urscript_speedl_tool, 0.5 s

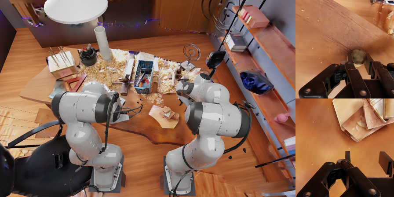R 297 1071 573, -18 98 -9, -57 -3 82, 56. L -196 1169 518, 0 100 0, -96 0 -26, 27. Camera 1188, 2 86 52, 100 -3 0

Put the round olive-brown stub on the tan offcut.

speedl(in_tool([-0.171, -0.142, -0.023, 0.02, -0.28, 0.01]), a=5) # right
rq_move(94) # right
speedl(in_tool([0.010, -0.130, -0.145, 0.04, 0.00, -0.28]), a=5) # left
rq_move(255) # left
